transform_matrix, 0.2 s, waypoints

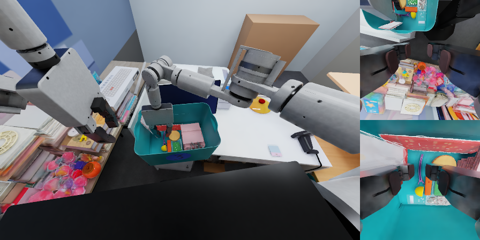R 456 52 40, -1 0 -100, -5 -100 0, 42. L 324 224 345, 0 1 -100, -100 3 0, 59. Base. Head -9 54. Camera 62 -10 751, 57 -8 -81, -14 -99 0
right matrix: 0.999 -0.052 -0.010 0.456 -0.052 -0.999 0.004 0.052 -0.011 -0.004 -1.000 0.040; gripper: 0.042
left matrix: -0.030 -1.000 0.000 0.324 -0.999 0.030 0.011 0.224 -0.011 0.000 -1.000 0.345; gripper: 0.059
base: 0.000 0.000 0.000
head: -0.151 0.949

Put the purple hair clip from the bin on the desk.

right matrix: 0.999 -0.046 -0.005 0.458 -0.046 -0.999 -0.003 0.051 -0.005 0.003 -1.000 0.038; gripper: 0.041
left matrix: -0.031 -1.000 0.000 0.324 -0.999 0.031 0.011 0.224 -0.011 0.000 -1.000 0.345
head: -0.149 0.948
